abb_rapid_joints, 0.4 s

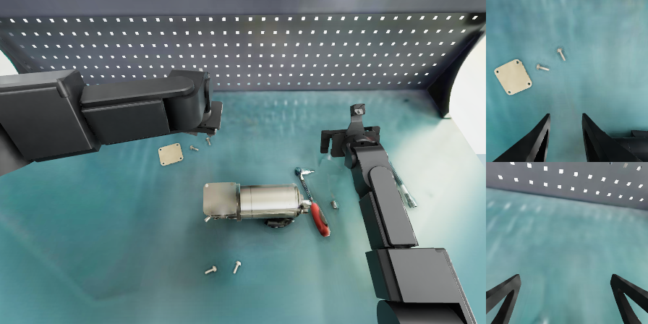R joints -6 8 1 -87 0 -1 35, 610 -265 75, 85 -9 -52, -2 -99 14, 99. L joints 62 -28 -88 99 73 68 -69, 561 126 143, 18 4 -98, -7 -100 -5, 34. Torso joints 12. Base. Camera 217 26 578, 51 0 -86, -1 -100 0
T_ROB_R: MoveAbsJ [-5.8,8.2,0.6,-87.3,-0.1,-0.7,34.7], vmax, fine, tool0;
T_ROB_R: g_MoveTo 98.9;
T_ROB_L: MoveAbsJ [62.0,-27.9,-87.8,98.9,73.1,67.7,-68.5], vmax, fine, tool0;
T_ROB_L: g_MoveTo 33.9;
Set_torso [12.3];
Set_base [0.0,0.0,0.0];

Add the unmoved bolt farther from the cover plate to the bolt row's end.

T_ROB_R: g_MoveTo 99.6;
T_ROB_L: MoveAbsJ [53.9,-19.1,-74.9,73.3,75.5,68.0,-58.2], vmax, fine, tool0;
T_ROB_L: g_MoveTo 34.0;
